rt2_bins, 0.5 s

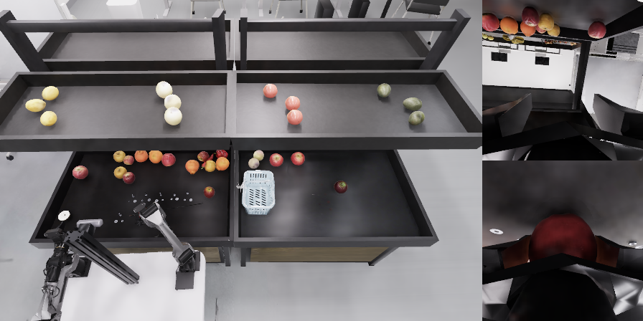R 329 12 47, 53 46 -71, -68 74 -2, 76. L 182 312 276, 99 8 -15, -9 99 -9, 86. Camera -445 -565 1627, 60 -2 -80, -4 -100 0

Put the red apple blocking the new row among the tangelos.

0 133 125 152 128 128 126 62 128 128 128 128 128 128 0
